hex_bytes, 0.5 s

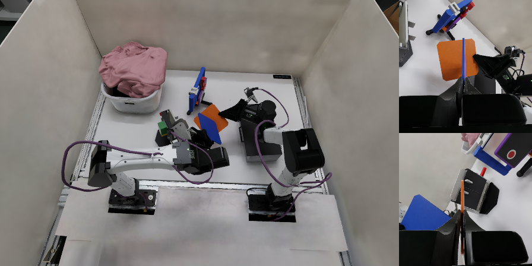R 118 787 540, -91 -1 41, 22 84 49, 4. L 28 708 400, -2 26 96, 73 -66 19, 4. Camera 988, 2 87 48, 100 -2 0

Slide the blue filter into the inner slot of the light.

6B374281480C7C1821FFFAB97828FB992896AD5FFF
